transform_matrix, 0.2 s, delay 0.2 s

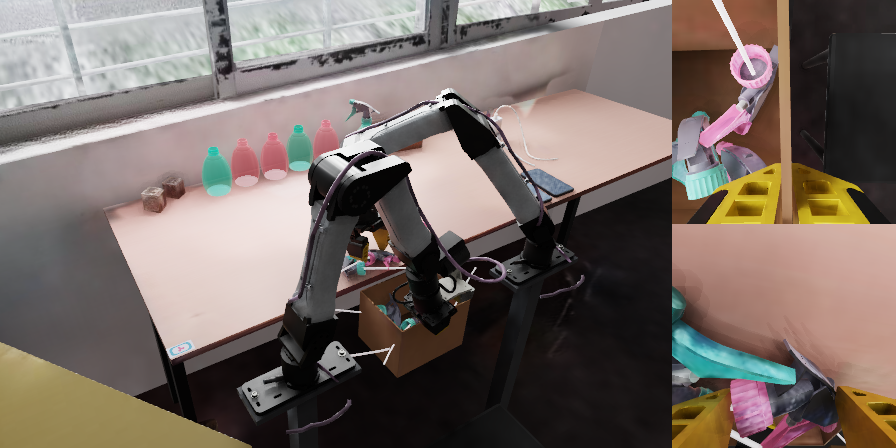R 211 1 26, -24 -9 -97, 23 -97 4, 59. L 5 -15 -49, 0 -32 -95, -100 0 0, 3. Camera -559 590 739, 71 -45 -55, -54 -84 0
right matrix: 0.943 0.233 -0.237 0.211 0.216 -0.972 -0.094 0.001 -0.252 0.038 -0.967 0.026; gripper: 0.059
left matrix: 0.001 -1.000 -0.004 0.005 -0.949 0.001 -0.315 -0.015 0.315 0.004 -0.949 -0.049; gripper: 0.003

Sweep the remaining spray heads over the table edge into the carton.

right matrix: 0.942 0.232 -0.245 0.211 0.221 -0.973 -0.070 0.006 -0.254 0.012 -0.967 0.027; gripper: 0.058
left matrix: 0.001 -1.000 -0.005 0.005 -0.952 0.001 -0.305 -0.013 0.305 0.005 -0.952 -0.050; gripper: 0.000
